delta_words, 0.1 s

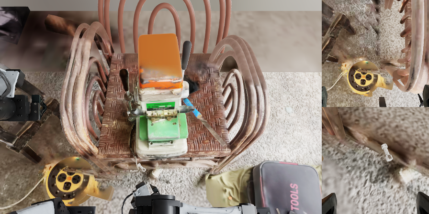R -86 1097 148, -32 66 68, 86 -9 50, 82. L -392 559 304, -1 87 49, 100 1 1, 98. Camera 1268, 0 88 48, 100 0 0

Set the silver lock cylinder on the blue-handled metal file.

R left 3 down 34 away 9 tipnear 3 ccw 2 open 1 L right 0
